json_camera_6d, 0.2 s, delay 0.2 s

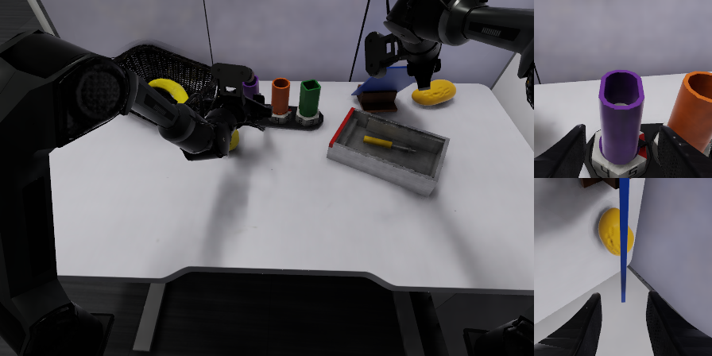R 315 -234 629, 49 -1 87, -4 -100 1, 31. L -47 -186 721, 19 -52 84, 98 16 -13, 50. Camera 536, -1 -63 -77
{"right": {"position": [0.315, -0.234, 0.629], "rotation": [-0.870, 0.038, 0.491, -0.038, -0.999, 0.009], "gripper": 0.031}, "left": {"position": [-0.047, -0.186, 0.721], "rotation": [0.066, -0.843, -0.534, 0.980, 0.156, -0.126], "gripper": 0.050}}

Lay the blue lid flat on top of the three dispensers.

{"right": {"position": [0.324, -0.233, 0.647], "rotation": [-0.869, 0.038, 0.493, -0.039, -0.999, 0.009], "gripper": 0.032}, "left": {"position": [-0.047, -0.186, 0.721], "rotation": [0.066, -0.843, -0.534, 0.980, 0.156, -0.126], "gripper": 0.050}}
